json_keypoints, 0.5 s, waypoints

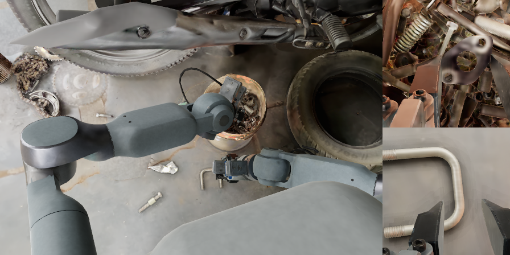R 256 -104 45, 25 36 -90, 95 -29 15, 28. L 399 -205 193, 24 -40 -89, -73 -68 11, 33. Camera 111 35 1190, 26 -8 -96, -31 -95 0
{"right": {"points": [226.2, -147.5, 152.9, 233.2, -97.5, 41.4, 278.7, -111.3, 48.4]}, "left": {"points": [370.5, -157.2, 299.4, 379.2, -222.8, 195.8, 418.2, -186.7, 190.0]}}

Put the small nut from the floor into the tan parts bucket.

{"right": {"points": [226.5, -147.5, 153.0, 233.1, -97.5, 41.5, 279.2, -111.3, 48.6]}, "left": {"points": [374.0, -161.8, 280.6, 395.4, -215.8, 175.1, 409.9, -202.3, 173.0]}}
